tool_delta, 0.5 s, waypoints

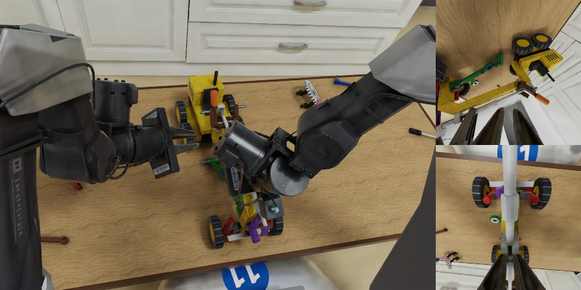R 118 553 328, -12 86 50, -96 3 -29, 11. L 12 520 373, 74 47 48, -30 -40 86, 15. Camera 992, 10 81 57, 99 -12 0

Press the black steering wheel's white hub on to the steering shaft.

R490500506499500501489 L500500500500500500499
